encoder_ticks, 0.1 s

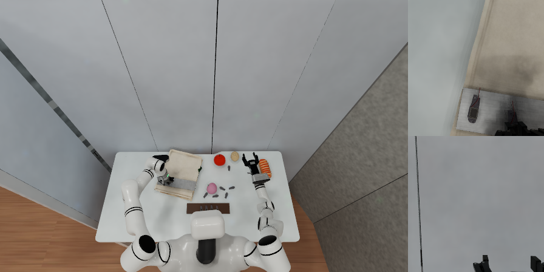R joints 34 116 -58 -8 150 59 -154, 575 -267 182, 98 20 3, 20 -98 -9, 62. L joints -60 -87 143 43 -89 -61 -24, 439 241 76, 12 -4 -99, 1 -100 4, 13. Camera -83 1 1403, 55 1 -84, 0 -100 -1
2437,3363,1389,1963,3753,2716,296,62,1367,1058,3677,2537,1039,1359,1774,13

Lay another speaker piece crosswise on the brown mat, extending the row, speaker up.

2437,3363,1389,1963,3753,2716,296,62,1372,1122,3701,2727,1081,1354,1624,0
